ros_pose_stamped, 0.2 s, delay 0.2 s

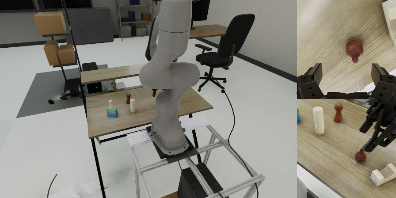R 242 -69 75, -26 35 -90, -78 -63 -1, 66. Camera -562 304 663, 77 -29 -57, -35 -94 0
pose: {position: {x: 0.2415, y: -0.0690, z: 0.0747}, orientation: {x: -0.879, y: 0.420, z: 0.199, w: 0.103}}
gripper: {position: 0.0662}

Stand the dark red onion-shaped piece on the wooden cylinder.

pose: {position: {x: 0.2360, y: -0.0764, z: 0.0704}, orientation: {x: -0.886, y: 0.414, z: 0.190, w: 0.087}}
gripper: {position: 0.0663}
